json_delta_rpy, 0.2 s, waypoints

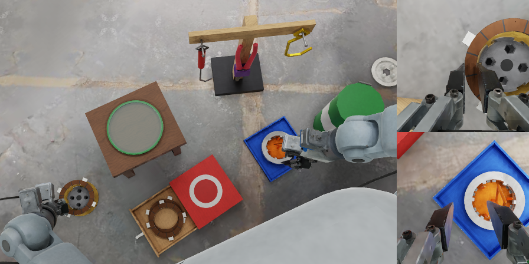R 207 -278 108, 18 29 -94, 85 -53 0, 39. L 356 372 56, 34 -3 -94, -21 -98 -4, 13. Camera 123 30 1200, 22 -10 -97, -40 -92 0

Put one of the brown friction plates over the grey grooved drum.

{"right": {"rotation": {"roll": 0.0, "pitch": 0.1, "yaw": 0.0}, "grip": 0.40}, "left": {"position": {"x": 1.1, "y": 0.3, "z": -7.6}, "rotation": {"roll": 0.5, "pitch": -0.1, "yaw": 0.0}, "grip": 0.00}}
